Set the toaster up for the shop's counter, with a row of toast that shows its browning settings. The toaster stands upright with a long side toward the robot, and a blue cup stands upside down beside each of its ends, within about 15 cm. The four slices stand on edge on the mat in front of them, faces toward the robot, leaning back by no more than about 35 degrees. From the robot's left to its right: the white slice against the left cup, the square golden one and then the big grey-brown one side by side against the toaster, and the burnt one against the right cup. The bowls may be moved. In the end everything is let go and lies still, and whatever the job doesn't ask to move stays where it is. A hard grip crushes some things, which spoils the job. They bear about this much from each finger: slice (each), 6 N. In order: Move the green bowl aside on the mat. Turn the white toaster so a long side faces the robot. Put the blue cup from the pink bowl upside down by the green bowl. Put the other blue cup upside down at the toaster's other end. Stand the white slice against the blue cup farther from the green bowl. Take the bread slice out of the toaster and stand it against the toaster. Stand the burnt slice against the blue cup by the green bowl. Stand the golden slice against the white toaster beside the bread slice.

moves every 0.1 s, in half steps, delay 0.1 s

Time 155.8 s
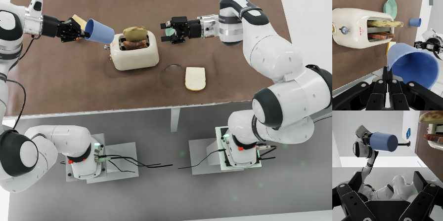C574 R483710390401499486499600499088e578651300 L416707387580558512557419511004e378658260

L585466477511504457497
L579488481513500460497
L580498486513500458497
L574502486513498460497
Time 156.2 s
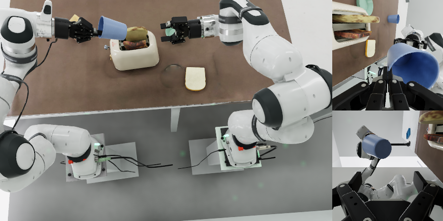C574 R483710390401499486499600499088e578651300 L430705386591540512539408508004e376658261

L573514490511500459497
L573520494511500459497
L565520500510500461497
L561524505510498463497
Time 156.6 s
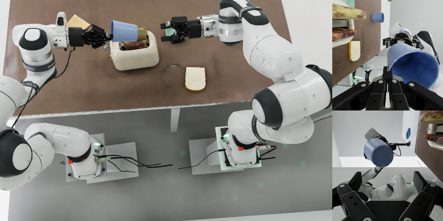C574 R483710390401499486499600499088e578651300 L442711385597522514521402505004e374657263

L552522508509498465497
L546514508510498468497
L536506507509500471497
L528494505509502473497
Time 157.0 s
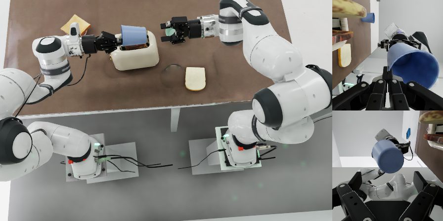C574 R483710390401499486499600499088e578651300 L450719386599508515508400504004e374655272

L520484504510502476497
L516480503509500478497
L514476502509500480497
L512474502508500482497
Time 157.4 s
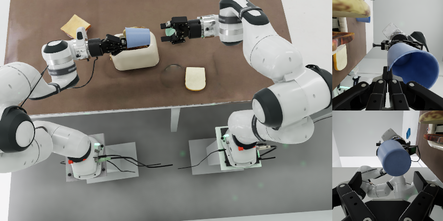C574 R483710390401499486499600499088e578651300 L454723387599501515501400503004e376654279

L510474501508500482497
L510474501509500480497
L508474501508500482497
L506472502509500484497
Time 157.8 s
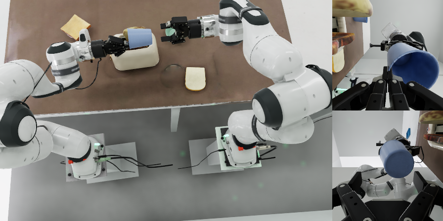C574 R483710390401499486499600499088e578651300 L456724387599497515497400503004e377653283

L502466501509500486497
L497462501508500488497
L497458501508500488497
L496458501508500488497
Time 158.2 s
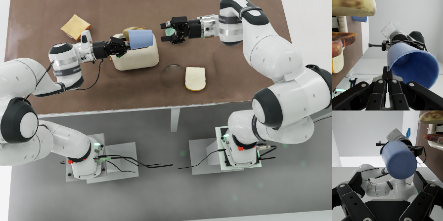C574 R483710390401499486499600499088e578651300 L457726387599496515495400503004e377653285

L497458501508500488497
L497464501507500492497
L497474501506500496497
L500482500
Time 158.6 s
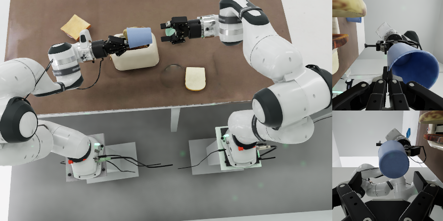C574 R483710390401499486499600499088e578651300 L457722387599491515491400500004e377653285

L501490498
L499494496
L499496496
L499498496
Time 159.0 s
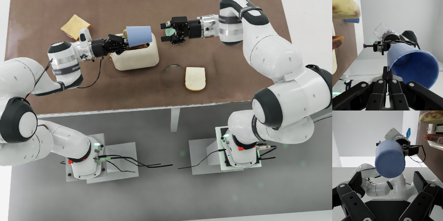C574 R483710390401499486499600499088e578651300 L457721388599490514490400499004e377653285

L499500496
L499502496
L499504496
L499506497
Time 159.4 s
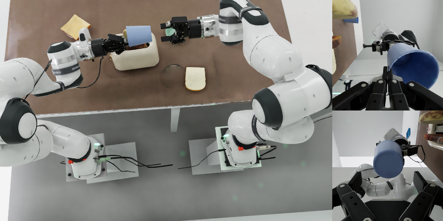C574 R483710390401499486499600499088e578651300 L457720387598490514490401498004e376653284

L499504497
hold
hold
hold
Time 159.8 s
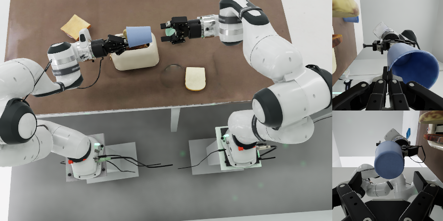C574 R483710390401499486499600499088e578651300 L457720387598490514490400498004e376653284

hold
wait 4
R490500499
R478498497
R454498494
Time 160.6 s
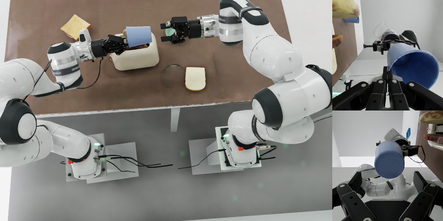C574 R482710390401499485499600499088e578651300 L457720387598490515491400498004e376653284

R437498494
R435496500
R436494505
R442494511
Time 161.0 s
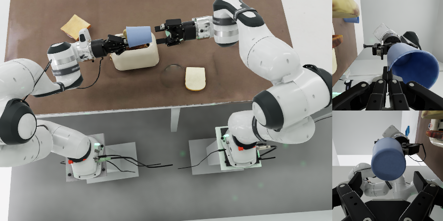C574 R476711387401501484501600500088e577651300 L457720387598490515491400498004e376653284

R449494515497504503500
R453496516496504505500
R460498519496504505500
R462500519496504505500
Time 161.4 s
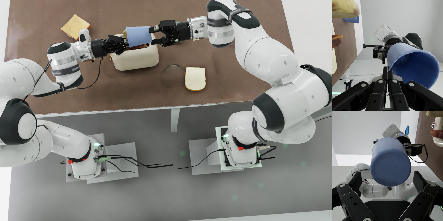C574 R471710386401502484501600502088e577651299 L457720387598490515490400499004e376653284

R462500521496504505500
R462500521496504505500
R462500519496504507500
R464500520494504506500
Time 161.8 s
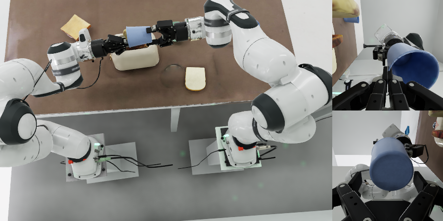C574 R469710385401502484502600502088e577652300 L457720387598490515490400499004e376653284

R466500521496504507500
R472502522496504505500
R474500521496504505500
R476500522496504505500
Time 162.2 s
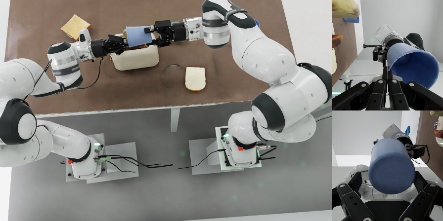C574 R467710385401502484501600501088e576652300 L457720387598490515490400499004e376653284

R479500521496502505500
R479500521496502505460
R481502519496502505460
R487502515497502503460
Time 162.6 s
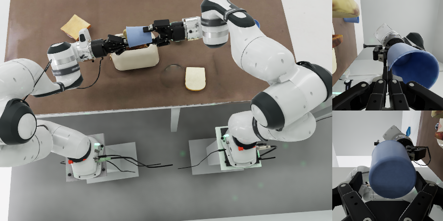C574 R466710386401501485501600500078e576652302 L457720387598490515490400499004e376653284

R491494508501500504460 L503504499
R494494504501500503460 L506504494
R497492501501500503460 L509504492
R498492499 L511504491
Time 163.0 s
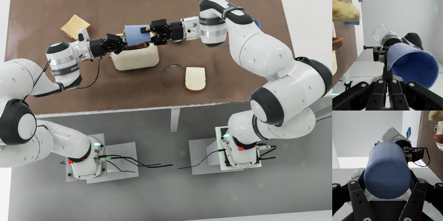C574 R465711388401500485500600499069e576652304 L455720388598490516491400499004e376653283

R498492499 L511504491
R498492499 L511504491
R498492499 L511504491
R498492499 L511504491
R498492499 L511504491
R498492499 L511504491
R498492499 L511504491
R498492499 L511504491
R498492499 L511504491
R498492499 L511504491
R498492499 L511504491
R498492499 L511504491
R498492499 L511504491
R498492499 L511504491
R498492499 L511504491
R498492499 L511504491
R498492499 L511504491500504500537
R498492499 L511504491500504500537
R498492499 L511504491500504500536
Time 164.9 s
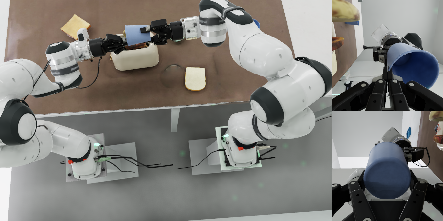C574 R464710388401499485499600499069e576652305 L456720388598491516491400499010e376653283

L506504496500502500524
R507506498 L496502501501500498511
R509512497 L492502506
R509512497 L490502505
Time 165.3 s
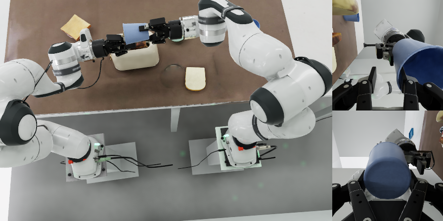C574 R463708388401498485498600500069e576652305 L458720386599491514491400499040e376653283

R509512497 L490502505
R509510497 L492500506
R509510497 L494500504
R508506496
R506504496
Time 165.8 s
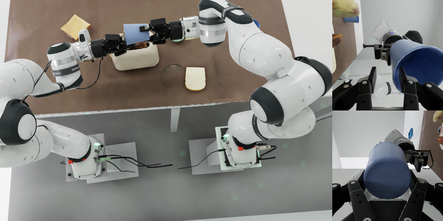C574 R464710388401498486498600499069e576652305 L457720387598490515490400499040e376653283

R504502495 L502504501
R504500495 L502504501
R516498497 L492504499
R529498501 L482504498
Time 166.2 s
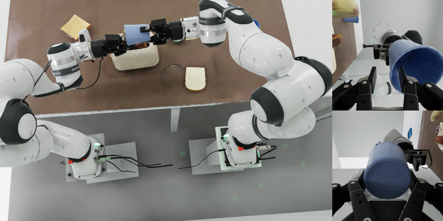C574 R464710388401499485499600499069e576652305 L457720387598490515490401499040e376653284

R551498504504494489490 L458500495
R569500507505490478490 L435498492499500502500
R579500510507486466490 L427474491498498508540
R580492513508482461490 L425446491496498513540
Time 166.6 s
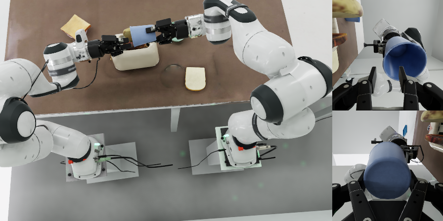C574 R472713389402506481505600502069e577652305 L452722386599491513491400498041e375654283

R552484508505488470490 L449442490496498513540
R547488511506486468490 L464432488496498511534
R549500511508484463490 L473438491496496513521
R557514518511480457490 L483458495496494511508
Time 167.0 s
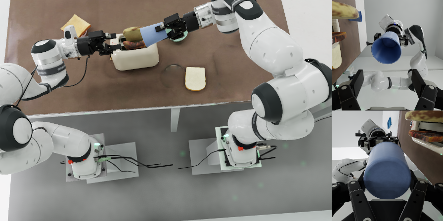C574 R482715391407524473522597508069e578651304 L444716385599495512495400499083e374654277

R560516530514480456490 L488470498497494510500
R554526534514480456490 L492482499496494507500
R547536538514478456490 L496490499496496507500
R535546541515476459490 L496494501496496507500
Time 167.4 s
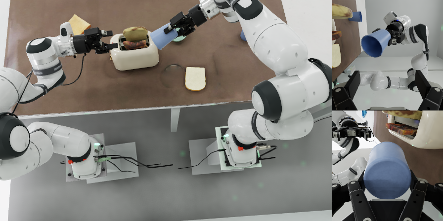C574 R493720393419548467544587520069e578652306 L443712385599497513497400499088e373655272

R528554545515476459490 L496492501496496505500
R518560543517476459490 L496490499496496505500
R507566544519478460490 L497490497
R499568542523478461490 L499494497
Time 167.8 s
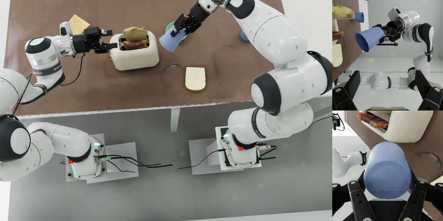C574 R502729397437569464559573535069e578652311 L442712385599500514499400500088e373655271

R492570537525478462490
R488572532529478463490 L501504498
R486572529530480465490 L501508498
R483574526532480466490 L501506498
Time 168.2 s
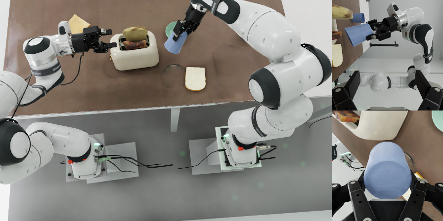C574 R505741402458585467567553552069e577653316 L442710385599501515500400501088e373656268

R484576522532480466490 L500504500
R484580518534480467490
R483582513534478467490
R480582508535480469490
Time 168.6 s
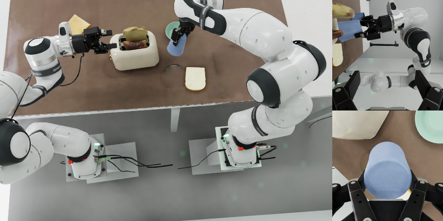C574 R506752405479595479567530568069e575654318 L442711385599501515500400501088e373656268

R479576506533482475490
R478560503527486481490
R480550502521490488490
R482540503518494491490
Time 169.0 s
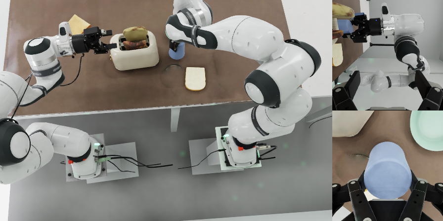C574 R506763406495600492562509578069e573654319 L442711385599501515500400501088e373656268

R482536505514496494490
R480526502511498497490
R477524501508500501490
R477522501
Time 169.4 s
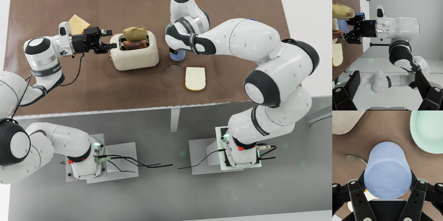C574 R507768406500600498559502581069e573654320 L442711385599501515500400501088e373656268

R477522501
R477520501
R475522500
R475522500
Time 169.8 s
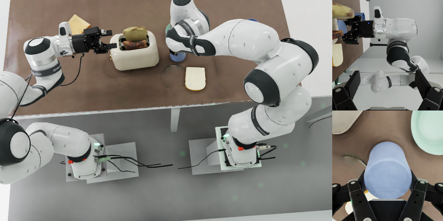C574 R507770406500600499559501581069e572654320 L442711385599501515500400501088e373656268

R475516500
R475512500
R475506500504502501519
R475506500504502501519
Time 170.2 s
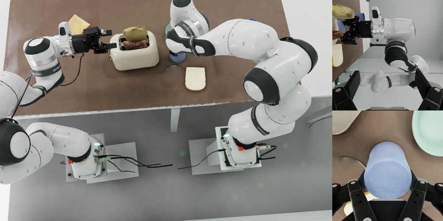C574 R507772406500600499559501581069e572655321 L442711385599501515500400501088e373656268

R475506500503504503519
R475506500503504503512
R479506500
R485504500
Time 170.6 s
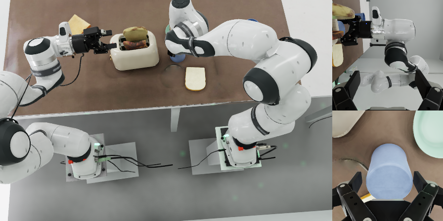C574 R505772406499600500559501580087e572655322 L442711385599501515500400501088e373656269

R494502500
hold
R501498503
R501496503
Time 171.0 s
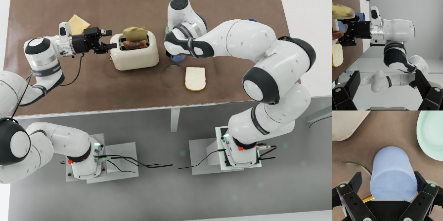C574 R504773406499600500560500580088e572655322 L442711385599500515500400501088e373656269

R501496503
R501498503
R501498503
R501498503
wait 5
R504482501
R504464501
R504430499
R508400496
R540384500497508501460
R572378504497516503460
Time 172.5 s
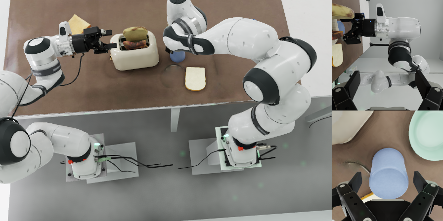C574 R504766408500600501561500579087e572655321 L442711385599500515500400501088e373656269

R595402505496520505460
R603430506496518505474
R598452502494516504491
R569474493494512504500
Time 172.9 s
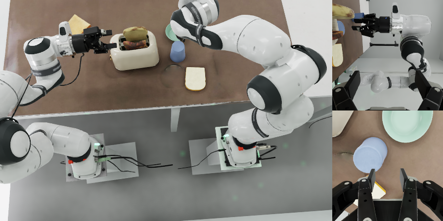C574 R517752413500600501569499572044e575653314 L442711385599500515500400501088e373656269

R566482490496512507500
R570484491496512507500
R582480493496514507500
R569480488496512507500
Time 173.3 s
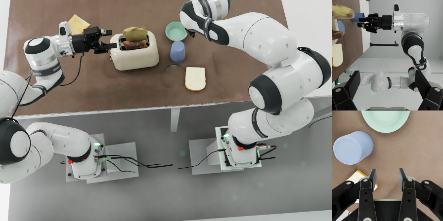C574 R528750417500600499575500567042e576652312 L442711385599500515500400501088e373656269

R571480489498512508500
R571482489498512508500
R580482492497514510500
R563484487497510510500
